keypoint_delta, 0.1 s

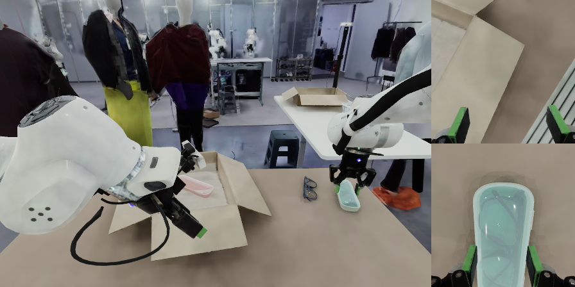R 454 529 694, 0 100 0, 96 0 -26, 59. L -62 367 390, 44 84 32, 59 0 -81, 83. Camera 558, -1 43 90, 100 3 0

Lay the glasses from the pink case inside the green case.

R500476497533498483454500499 L528502494504496497511496502
